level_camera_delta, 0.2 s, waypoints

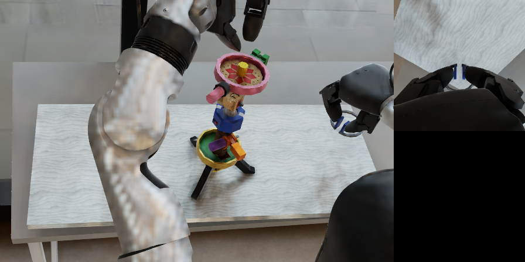R 350 652 568, 0 100 0, -67 0 74, 15, tips -19 88 122, -17 111 114, -53 60 56. L 117 438 507, 18 95 -23, 61 7 79, 22, tips 2 67 127, 1 96 130, 42 40 58. Camera 780, 11 78 62, 99 -14 0

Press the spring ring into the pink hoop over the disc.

R488464487498495501485t500500500i500500500m500500500 L477498485500500500505t500501500i500499500
